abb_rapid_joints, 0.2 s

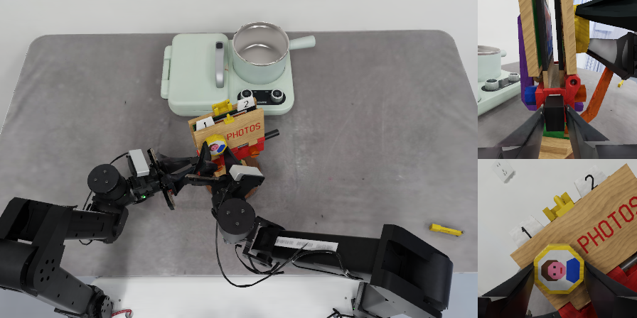R joints 65 94 47 49 49 36, 308 32 226, 97 24 -4, 16 -77 -61, 48. L joints -13 98 21 76 55 -8, 310 88 146, 42 -91 0, -90 -41 17, 18. Camera -12 -12 873, 42 -1 -91, -1 -100 0
T_ROB_R: MoveAbsJ [65.1,94.2,47.1,48.8,49.4,36.1], vmax, fine, tool0;
T_ROB_R: g_MoveTo 47.8;
T_ROB_L: MoveAbsJ [-12.5,97.6,21.5,76.2,54.5,-8.2], vmax, fine, tool0;
T_ROB_L: g_MoveTo 18.2;

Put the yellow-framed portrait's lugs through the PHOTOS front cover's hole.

T_ROB_R: MoveAbsJ [65.8,93.2,51.5,36.3,52.5,62.6], vmax, fine, tool0;
T_ROB_R: g_MoveTo 37.9;
T_ROB_L: MoveAbsJ [-12.5,97.6,21.5,75.9,55.2,-8.1], vmax, fine, tool0;
T_ROB_L: g_MoveTo 0.0;
